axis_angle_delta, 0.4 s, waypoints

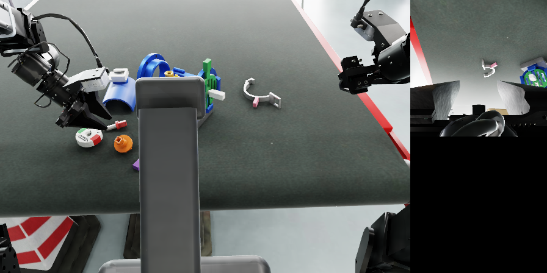R 315 -308 203, 62 16 -77, -26 96 -1, 59. L 374 189 85, -7 -67 -74, 100 -5 -5, 33. Camera -163 -18 507, 75 -2 -66, -3 -100 -1

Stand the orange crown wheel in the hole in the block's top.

right position: 0.0 0.0 0.0; rotation: 0.47 0.74 -0.48 0.1; gripper: 6.0
left position: -0.4 0.1 -0.8; rotation: -0.27 -0.55 -0.79 26.7; gripper: 3.4
